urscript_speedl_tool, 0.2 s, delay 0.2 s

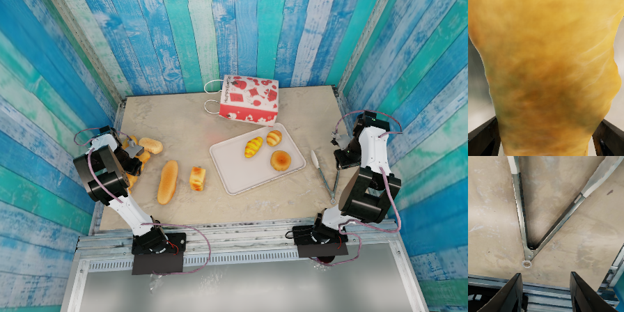R 394 844 430, 0 100 -1, 96 1 27, 34. L -458 951 470, 0 100 1, 94 0 -33, 64. Camera 980, -2 87 49, 100 2 0

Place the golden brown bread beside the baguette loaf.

speedl(in_tool([0.000, 0.000, 0.000, 0.00, 0.00, 0.00]), a=5) # right
rq_move(160) # right
speedl(in_tool([-0.052, 0.048, -0.027, -0.13, -0.10, 0.00]), a=5) # left
rq_move(191) # left
